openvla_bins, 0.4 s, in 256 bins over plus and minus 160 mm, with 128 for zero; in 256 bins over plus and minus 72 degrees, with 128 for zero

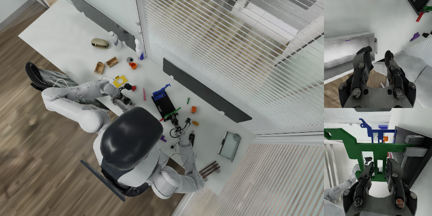R 84 58 1246, -36 -91 19, -1 21 98, 28. L -268 -42 1235, 48 41 78, 69 37 -62, 28. Camera 1312, 1 -22 -98

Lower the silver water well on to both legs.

128 128 128 128 128 128 56 91 130 135 150 141 186 64
